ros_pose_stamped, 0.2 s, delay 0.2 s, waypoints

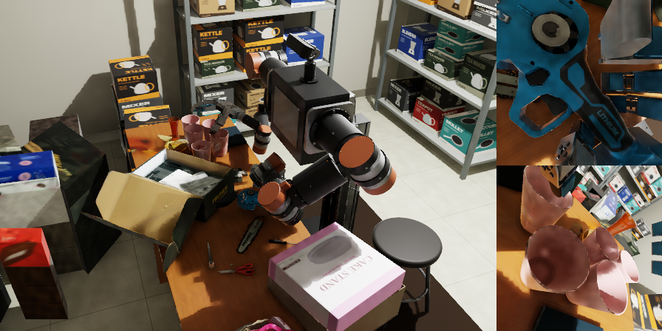R 280 -470 174, 54 1 -84, -2 100 0, 141, tips -101 -34 149, -164 -200 127, -135 -219 125, -105 -237 123. L 140 2 46, 17 30 -94, 4 -96 -29, 5, tips -100 67 135, -97 112 134, -63 115 123, -22 96 47. Camera 786 1472 1305, -28 -78 -56, -94 34 0
right_pose: {position: {x: 0.2801, y: -0.4703, z: 0.1740}, orientation: {x: -0.011, y: 0.960, z: 0.004, w: 0.280}}
right_gripper: {position: 0.1414}
right_thumb: {thumb_x: -0.1013, thumb_y: -0.0339, thumb_z: 0.1494}
right_index: {index_x: -0.1639, index_y: -0.2005, index_z: 0.1269}
right_middle: {middle_x: -0.1346, middle_y: -0.2188, middle_z: 0.1250}
right_ring: {ring_x: -0.1052, ring_y: -0.2367, ring_z: 0.1227}
left_pose: {position: {x: 0.1402, y: 0.0020, z: 0.0458}, orientation: {x: -0.985, y: -0.006, z: -0.090, w: 0.150}}
left_gripper: {position: 0.0055}
left_thumb: {thumb_x: -0.0998, thumb_y: 0.0672, thumb_z: 0.1347}
left_index: {index_x: -0.0970, index_y: 0.1119, index_z: 0.1335}
left_middle: {middle_x: -0.0632, middle_y: 0.1146, middle_z: 0.1232}
left_ring: {ring_x: -0.0221, ring_y: 0.0963, ring_z: 0.0474}

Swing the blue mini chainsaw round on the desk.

right_gripper: {position: 0.1415}
right_thumb: {thumb_x: -0.1016, thumb_y: -0.0338, thumb_z: 0.1494}
right_middle: {middle_x: -0.1348, middle_y: -0.2190, middle_z: 0.1248}
right_ring: {ring_x: -0.1051, ring_y: -0.2366, ring_z: 0.1228}
left_pose: {position: {x: 0.1519, y: -0.0456, z: 0.0397}, orientation: {x: -0.981, y: -0.090, z: -0.080, w: 0.153}}
left_gripper: {position: 0.0000}
left_index: {index_x: -0.0968, index_y: 0.1116, index_z: 0.1334}
left_middle: {middle_x: -0.0634, middle_y: 0.1148, middle_z: 0.1233}
left_ring: {ring_x: -0.0221, ring_y: 0.0963, ring_z: 0.0477}
